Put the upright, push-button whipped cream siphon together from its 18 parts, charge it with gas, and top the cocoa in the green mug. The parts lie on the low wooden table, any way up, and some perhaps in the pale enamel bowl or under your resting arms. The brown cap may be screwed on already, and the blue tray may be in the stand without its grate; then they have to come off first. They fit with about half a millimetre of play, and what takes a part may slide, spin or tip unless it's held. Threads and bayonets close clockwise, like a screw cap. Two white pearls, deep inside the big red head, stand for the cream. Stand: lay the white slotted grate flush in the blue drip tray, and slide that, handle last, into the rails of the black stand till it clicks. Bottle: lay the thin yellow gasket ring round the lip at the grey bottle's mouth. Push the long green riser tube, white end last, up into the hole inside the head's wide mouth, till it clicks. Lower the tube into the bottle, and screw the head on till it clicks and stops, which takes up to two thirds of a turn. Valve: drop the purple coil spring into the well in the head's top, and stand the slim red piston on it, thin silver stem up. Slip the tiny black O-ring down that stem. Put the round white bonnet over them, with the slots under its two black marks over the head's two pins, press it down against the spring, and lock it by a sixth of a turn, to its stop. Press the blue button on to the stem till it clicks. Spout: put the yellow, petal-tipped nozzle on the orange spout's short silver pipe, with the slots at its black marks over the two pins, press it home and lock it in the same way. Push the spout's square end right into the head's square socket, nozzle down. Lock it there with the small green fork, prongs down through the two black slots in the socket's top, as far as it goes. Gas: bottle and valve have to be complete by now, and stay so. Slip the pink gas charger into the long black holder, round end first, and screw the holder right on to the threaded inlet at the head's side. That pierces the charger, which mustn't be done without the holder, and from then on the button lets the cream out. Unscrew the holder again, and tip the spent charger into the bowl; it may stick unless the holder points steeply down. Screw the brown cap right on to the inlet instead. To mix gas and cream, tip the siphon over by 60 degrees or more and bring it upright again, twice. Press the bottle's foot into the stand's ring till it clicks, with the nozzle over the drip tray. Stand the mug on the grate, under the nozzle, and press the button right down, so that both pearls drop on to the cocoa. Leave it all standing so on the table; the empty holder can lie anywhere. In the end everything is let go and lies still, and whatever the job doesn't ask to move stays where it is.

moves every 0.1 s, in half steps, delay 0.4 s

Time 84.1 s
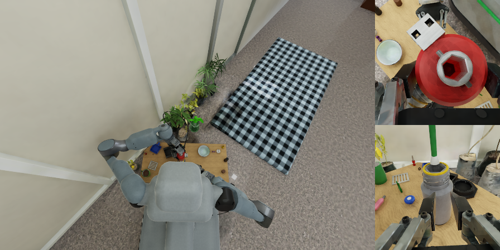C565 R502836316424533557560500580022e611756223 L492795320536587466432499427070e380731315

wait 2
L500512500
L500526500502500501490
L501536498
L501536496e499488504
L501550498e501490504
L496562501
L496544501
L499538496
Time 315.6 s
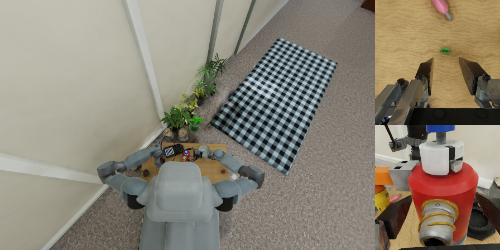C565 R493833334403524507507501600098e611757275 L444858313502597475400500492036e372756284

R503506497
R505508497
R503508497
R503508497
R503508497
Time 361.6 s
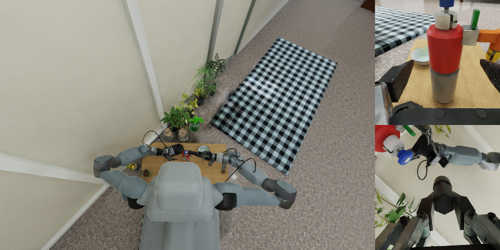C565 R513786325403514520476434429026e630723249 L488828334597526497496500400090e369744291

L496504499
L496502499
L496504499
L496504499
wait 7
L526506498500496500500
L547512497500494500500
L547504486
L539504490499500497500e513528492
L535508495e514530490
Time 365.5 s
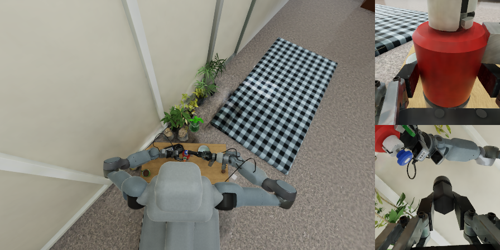C565 R513786325403514520476434429026e630724249 L505834333597526501501500400068e375755291

R471502505 L417392515501502484490
R467502506 L417396517502502486490e454452453
R460502506 L429404512502504486490e464462455
R458504507 L437412513502502486490
R455504508 L453430510504500489490
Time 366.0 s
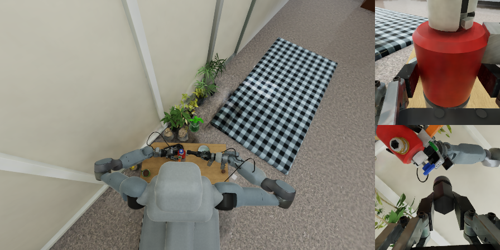C565 R510787326403515520475434429026e629727250 L490818333598522499500497400068e367746286

R455504508 L463444509502500492490
R462502507 L487460508502500492490
R469500505 L501472509504500495490
R484500503 L508480507
R494500500 L508482507e502510494
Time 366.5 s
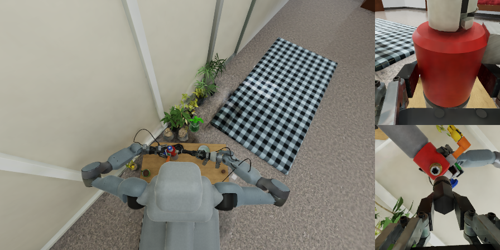C565 R500788328403515520475434429026e627735251 L474803333599516497497496400068e360737278

L506482508e502510494
L506482506
L507484504
L507484504
L507484504
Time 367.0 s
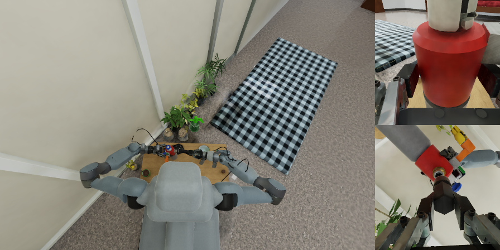C565 R496788328403514520475434429026e625739253 L473802334599515497498497400068e359736277

L507486504
L506490502
L504494501
L501496503
L501496503
L501496503
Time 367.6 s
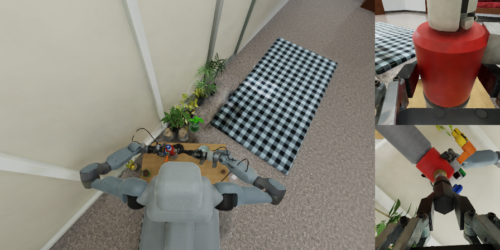C565 R496788328403514520475434429026e625739253 L474800334599514497497498400068e359736276

L501496503
L499498502
L499498502
L499498502
hold
hold
hold
R496502499
R490506497498498499490
R488510498
R493506502
R499504502
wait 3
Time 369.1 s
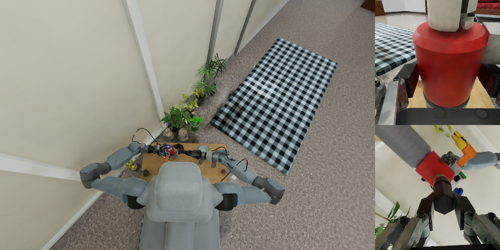C565 R494790328403515519476433429026e624741253 L474800334599513497497498400068e359736276

hold
R499502502
R497502501501500503490
R493502502
R491502501
R489502503
R489502503
R489502503
R489502503
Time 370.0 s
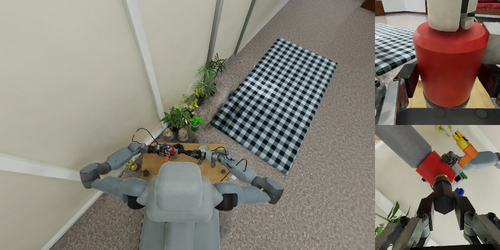C565 R493790328403514519477433429026e624743254 L474800334599513497497498400068e359736276

R493500502
R496502499
hold
hold
R496502501
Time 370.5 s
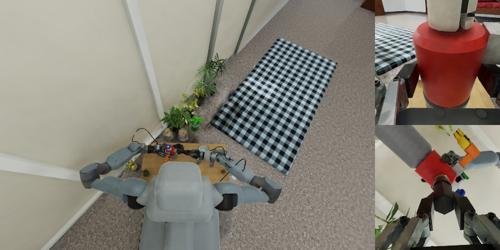C565 R491790329403513519477433429026e623745255 L474800334599514497497498400068e359736276

R491502501499498497490
R489502501
R489502501499500496490
R490502499465504503490
R493500496433508512490 L503498497
R496500494424510515490 L505496497
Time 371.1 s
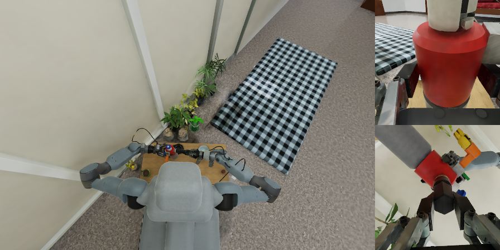C565 R490790330403514518477433429026e622746255 L474800334599514497497498400068e359736276

R496500494423510517490 L506496496
R495500496423510517490 L505496497
R495500496425510516490 L505496497
R497500497425510516490 L505496497
R497500497424508515490 L505496497
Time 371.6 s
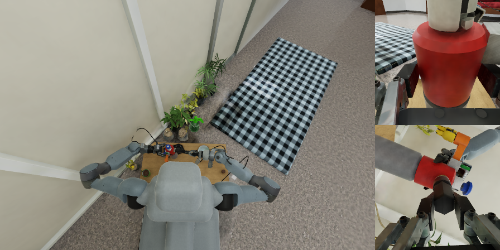C565 R489791330403515518481405475026e622746256 L474800335599514497498498400068e359736276

R497500497424508515490 L505498497
R497500497424510515490 L504498499
R497500495424510515490 L505498497
R497500495426508514490 L503498497
R497500497425508516490
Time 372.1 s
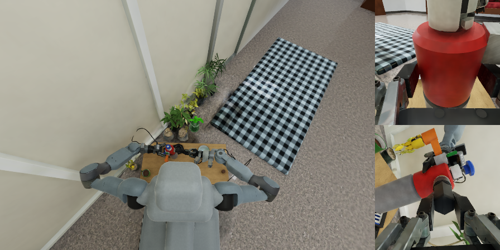C565 R488791330402513518496411545026e622746257 L474800335599514497498498400068e359736276

R497502497424508515490
R495502496424510515490
R496502494424510515490e498506493 L503498497
R496500494424508515490e497508491 L503498497
R497500495424508515490 L503498497
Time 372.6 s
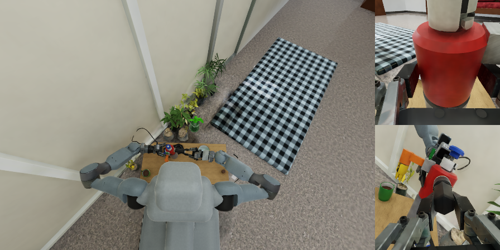C565 R488790330402511519513463592026e622744259 L474800335599514498498498400068e359736276

R497502495455504508490 L503498497
R497502495489500503490
R497502495
R497502495
R497502495
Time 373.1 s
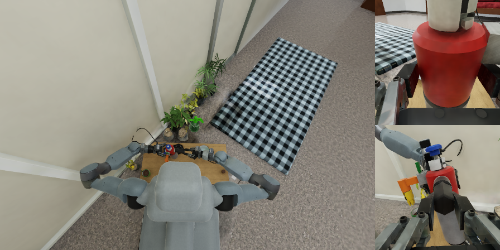C565 R488791330403511520522524595026e622745259 L474800335599514497498498400068e359736276

R497502495
R497502495
R497502495
R497502495
R497502495
R497502495
R497502495
R497502495
R497502495471504505490
R497502497441508512490
R497502495430508513490
R497502495430506513490
R499502496432506514490
R499502497432508514490
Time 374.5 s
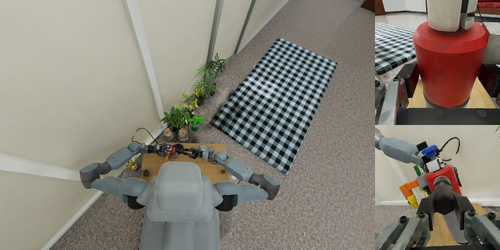C565 R488790331403511520523544587026e622745259 L474800335599514497498498400068e359736276

R499504497430508513490e496512486
R497504497430508513490e496512486
R499502497460506508490
R499500496491502503490
R497500495
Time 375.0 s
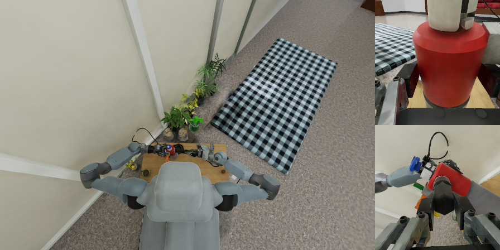C565 R488791330403512520519589541026e622745258 L475800334599513497497498400068e359736276

R497500495
R497500495
R499500496
R499500496
hold
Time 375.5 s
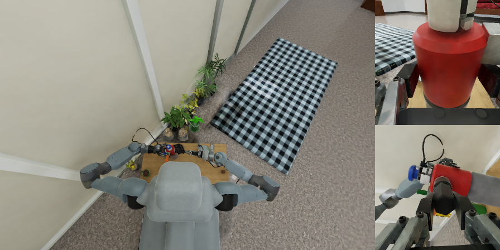C565 R488791330403512521517595525027e622746257 L475800334599513497497498400068e359736276

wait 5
R499500497532494494490
R499498497565490488490
R500498500576490485490
R502496501576490485490
R503496499576490485490
R503498499578490488490e497508491
R503498499578490488490e495510490
R503498499576490487490
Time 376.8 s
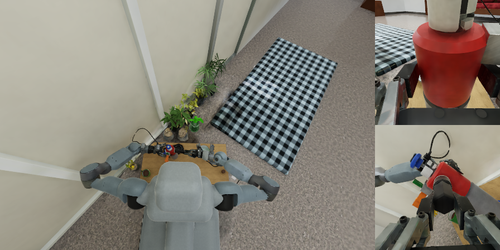C565 R488791330403511520522568570026e622747257 L475800334599513497497498400068e359736276

R503496499576490485490
R503496497578490486490
R503498497578490486490
R503498497576488487490e492516485
R503498497576488487490e490520480
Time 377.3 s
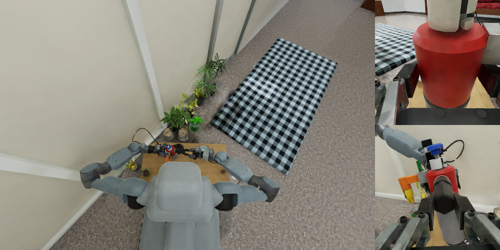C565 R489791330402511518519503598026e621748255 L475800334599513497497498400068e359736276

R503498499578490488490
R503498497578490488490
R503498497576490487490
R506498496574490486490
R508498496570490487490
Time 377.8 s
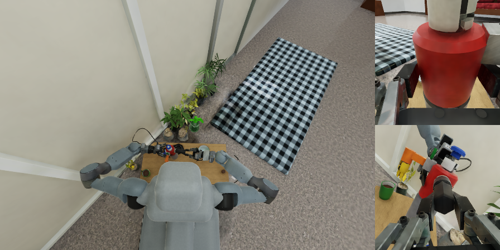C565 R489791329402511517506435576026e620750252 L475800334599513497497498400068e359736276

R510498495567490488490
R510498495567490488490e508488501
R506498496538492493490e511482510
R502498494509496499490
R499498496
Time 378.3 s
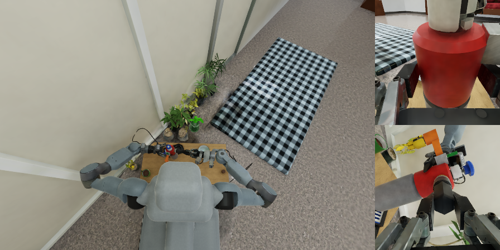C565 R491791329402513517490402518026e618754248 L475800334599513497497498400068e359736276

R499498496
R499498496
R499498496
R499498496
hold
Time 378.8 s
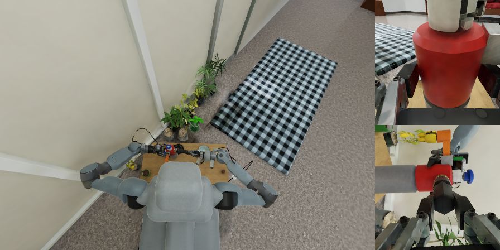C565 R492790329402513517487401502026e619751248 L474800334599513497497498400068e359736276

hold
R530496493
R561492488
R583522498499510497490e537424489
R590548515501524496490e532430487 L499502496
R587592516498534493490 L499502496
R582612519496542494490 L499502496
R582622519496544494490
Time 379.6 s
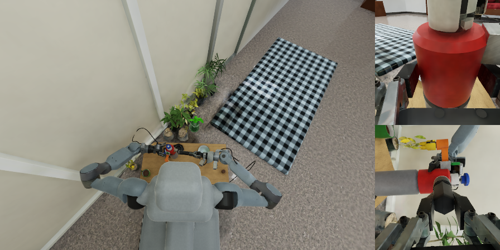C565 R501789327402511518489401501026e622746246 L475799335599513498498498400068e359736276

R584622519496544494490
R585620522495546496490
R585620522497546497490
R585622522499546497490
R587622522497546497490
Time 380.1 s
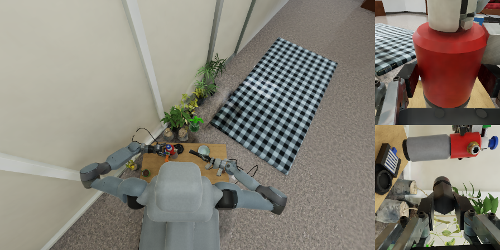C565 R521814331414515549486401507026e623742239 L474799335599513497498498400068e359736276

R584612519497542497490
R578600519499538496490
R565578519501532496490e449556477
R556560516501526498490e456546481
R538532512501516498490
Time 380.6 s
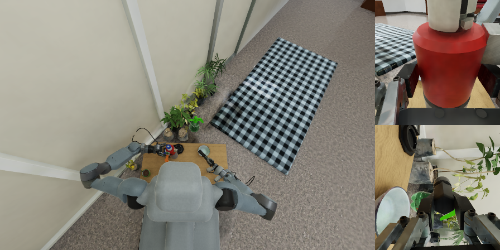C565 R539842336438517577490401514026e614756231 L474799335599513497497498400068e359736276

R524512510501508496490
R516500509
R512498508
R512500508
R512500508
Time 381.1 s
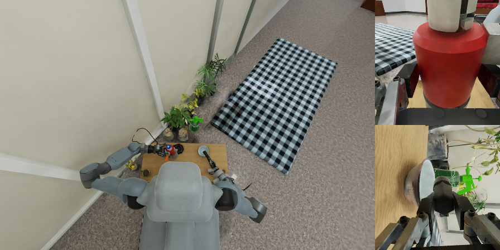C565 R548854337452518586492402516026e605765228 L474800334599513497497498400068e359736276

R510500508
R510498508
R510498508
R512498508
R512498508
R512498508
R512498508
R512498508
R508500507
R505502504
R503502503
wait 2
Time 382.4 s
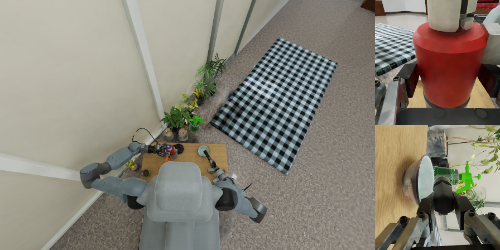C565 R549854338453517586491402515026e606765227 L474800334599513497497498400068e359736276

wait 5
R499496502485500493490
R497492501473500487490
R491474503471498486490
R482474503471498486490
R482474505471496486490
R482476509471496486490
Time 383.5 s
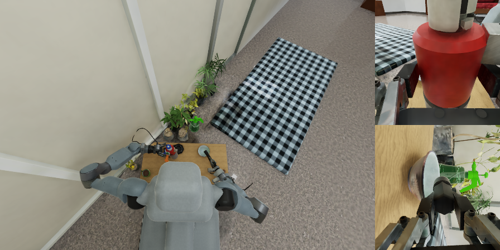C565 R551856339455530584485404526026e609761228 L474800334599513497497498400068e359736276

R483478513471498484490
R484476518471498484490
R481476519471498484490
R484476522471498484490
R482478523473498487490
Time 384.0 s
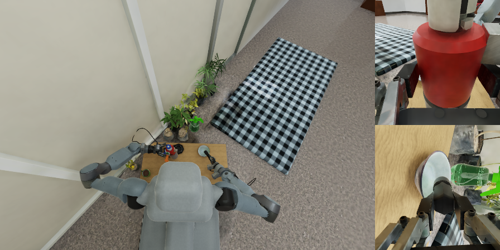C565 R550854340462559571472419552026e618749232 L474800334599513497497498400068e359736276

R484480524473498485490
R482486522471500484490
R480486523471500484490
R481488525471498484490
R483492526471498484490
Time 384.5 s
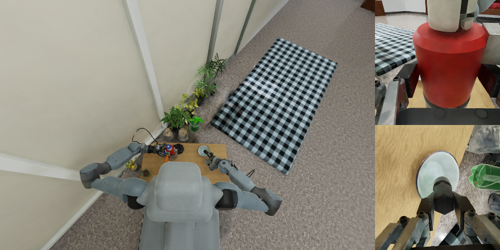C565 R548851343472582551461442572026e619751242 L474800334599513497497498400068e359736276

R487496527470500484490
R487496525470500484490
R491496520484500491490
R496498511
R503506497
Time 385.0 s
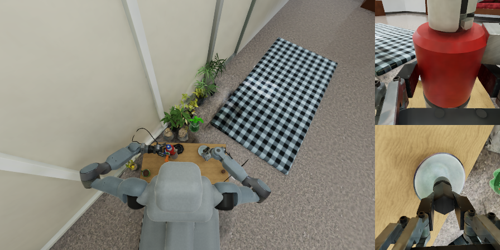C565 R545850347486596524455472585026e612761256 L474800334599513497497498400068e359736276

R501504496
R507498485
R512494477
R514484471
R513474473e531464489
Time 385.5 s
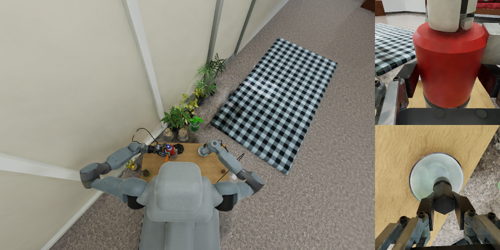C565 R544849350490598518454479586026e608765265 L474800334599513497497498400068e359736276

R511464474e534460492
R511458478
R507454477
R511452480
R506472487
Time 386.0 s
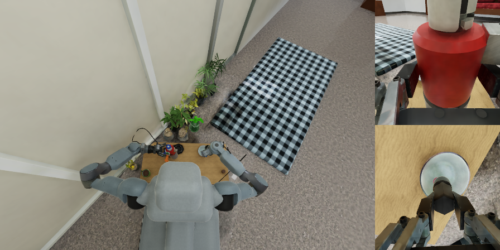C565 R547844344490598518455480587026e612760262 L474800334599513497497498400068e359736276

R500492494e510484503
R499502496e507490504
hold
hold
R499502496
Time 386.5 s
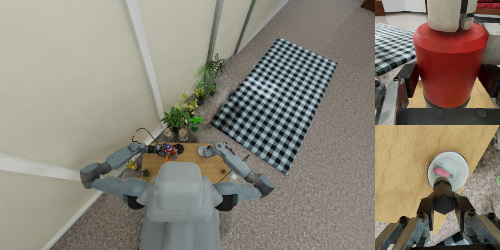C565 R548836341490598518454479586026e617754261 L474800334599513497497498400068e359736276

R499502496
hold
hold
hold
hold
hold
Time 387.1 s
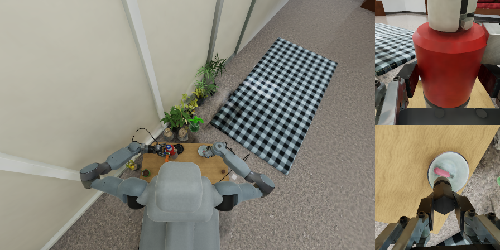C565 R548836340490598518454480586026e618752261 L474800334599513497497498400068e359736276

hold
R510500476494500498490
R521500450487500494490
R521508448487500494490
R513514460490498497490e513476500
R516532457490500497490e513478500
R521544454489500494490
R518542458491500495490
R516544465493500496490
R514544471493500496490
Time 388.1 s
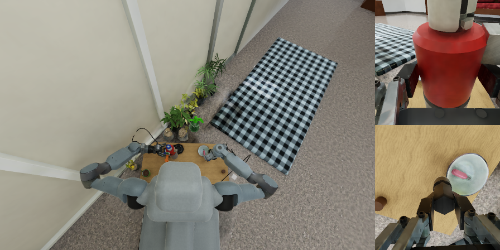C565 R553839330494599509453489587026e620749260 L474800334599513497497498400068e359736276

R511542472492500498490
R507534479494500498490e500498506
R505524485e501494509
R506518489496500499490
R507516492
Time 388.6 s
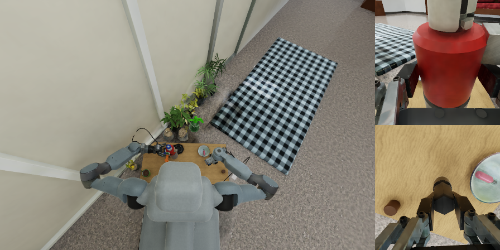C565 R556850321497600503453496588026e620749259 L474800334599513497497498400068e359736276

R504516493
R501516490496500499490
R503516490
R502516492
R504514495
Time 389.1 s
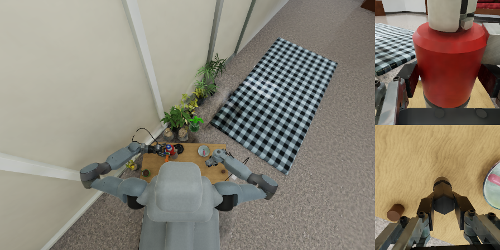C565 R557854319498600501453498588026e620749259 L474800334599513497497498400068e359736276

R502508494e501496509
Re501496509
hold
hold
hold
